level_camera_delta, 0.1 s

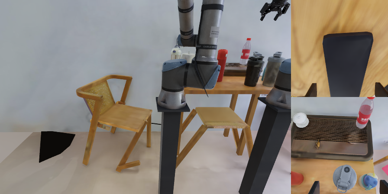R 794 -32 1188, -1 88 48, 100 -1 3, 88. L 290 356 1096, -46 87 -19, 37 0 -93, 87. Camera 384, 0 40 92, 100 0 0

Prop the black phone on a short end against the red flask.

L501513499500500500499
